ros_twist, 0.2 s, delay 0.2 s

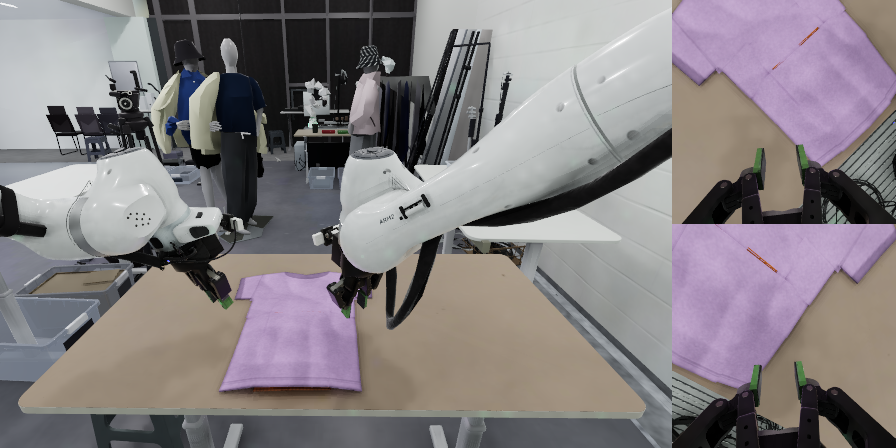R 416 -59 119, 17 7 -98, 63 -77 6, 36. L 421 229 133, 18 -26 -95, -62 -78 10, 36. Camera -158 -32 563, 92 2 -40, 1 -100 -1

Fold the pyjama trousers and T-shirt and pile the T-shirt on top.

right_twist: {linear: {x: 0.173, y: -0.006, z: -0.058}, angular: {x: 0.05, y: 0.00, z: -1.11}}
right_gripper: {position: 0.036}
left_twist: {linear: {x: 0.187, y: 0.045, z: -0.045}, angular: {x: -0.27, y: 0.34, z: 1.06}}
left_gripper: {position: 0.036}
